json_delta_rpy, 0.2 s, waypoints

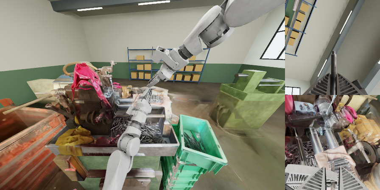R 539 -18 197, 54 48 -69, 84 -34 42, 24. L 559 -23 149, 84 -33 43, -24 48 84, 8. Base. Camera 57 24 359, 89 1 -45, 1 -100 0

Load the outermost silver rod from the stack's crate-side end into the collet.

{"right": {"position": {"x": 0.1, "y": 0.2, "z": 0.1}, "grip": 0.21}, "left": {"position": {"x": 2.5, "y": 15.6, "z": 7.0}, "rotation": {"roll": -2.8, "pitch": 1.8, "yaw": -1.4}, "grip": 0.00}}
